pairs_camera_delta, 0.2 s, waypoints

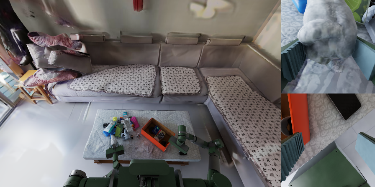R 311 473 1075, 9 58 81, 76 48 -43, 70. L -253 504 1209, -23 -15 96, 96 -18 20, 57. Camera 1275, 2 -68 -73

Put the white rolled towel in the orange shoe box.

R: position x=-2 y=-1 z=+1 rotation rx=-0.2 ry=-0.2 rz=+0.0 | L: position x=+7 y=-1 z=-30 rotation rx=-0.2 ry=+0.3 rz=-0.4 grip=-9
